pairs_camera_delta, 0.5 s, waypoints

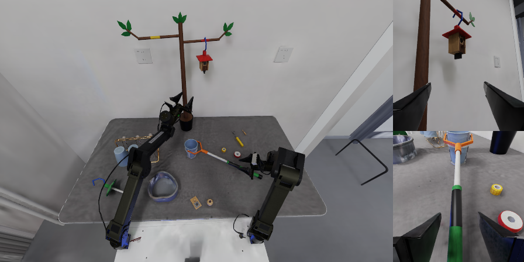R 265 203 931, -84 6 54, 36 -68 64, 53. L -57 -204 897, 53 -84 13, 80 44 -42, 78. Camera 880, 1 -68 -73

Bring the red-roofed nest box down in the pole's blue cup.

R: position x=-3 y=-1 z=-4 rotation rx=-0.2 ry=-1.1 rz=+1.0 grip=-1 | L: position x=+0 y=+0 z=+0 rotation rx=-0.1 ry=-0.1 rz=-0.1 grip=+1
